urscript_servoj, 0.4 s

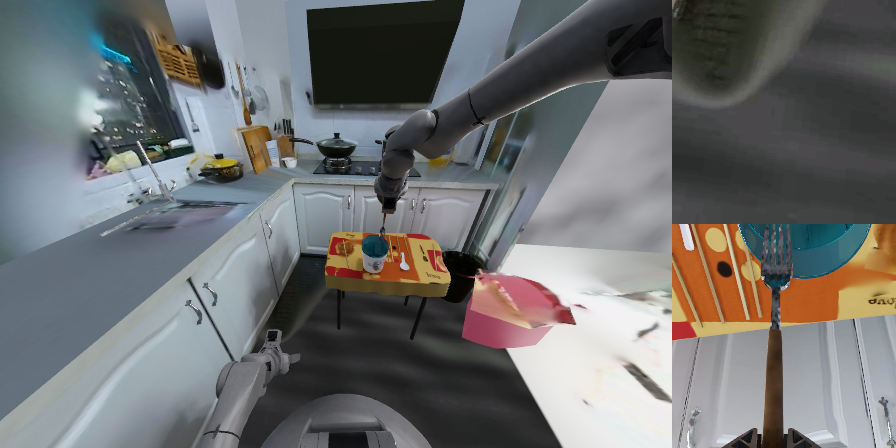R joints 88 -19 -149 -99 -7 -4 42, 729 -183 352, 70 -18 -69, 25 97 0, 10. L joints 67 0 0 -102 1 55 1, 441 235 -182, 51 2 -86, 1 -100 -2, 119. Base. Camera 42 27 662, 86 -1 -51, -2 -100 -1
servoj([1.5331, -0.3265, -2.6036, -1.7227, -0.1222, -0.0687, 0.7376]) # right
rq_move(234) # right
servoj([1.1620, -0.0074, -0.0023, -1.7840, 0.0143, 0.9561, 0.0117]) # left
rq_move(3) # left
set_base([0.000, 0.000, 0.0000])

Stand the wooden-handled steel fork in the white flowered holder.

servoj([1.4777, -0.3089, -2.6080, -1.6566, -0.1352, -0.0559, 0.7159]) # right
rq_move(255) # right
